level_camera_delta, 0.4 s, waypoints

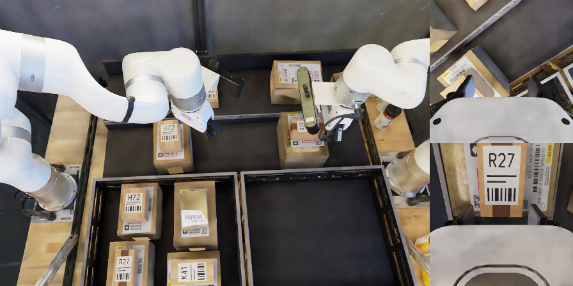R 295 814 437, -6 100 0, -1 0 100, 69. L -62 784 422, 4 100 7, 84 1 -54, 81. Camera 988, -1 90 43, 100 2 0

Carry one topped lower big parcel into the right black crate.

R532500500500500505497 L617504505513559482501
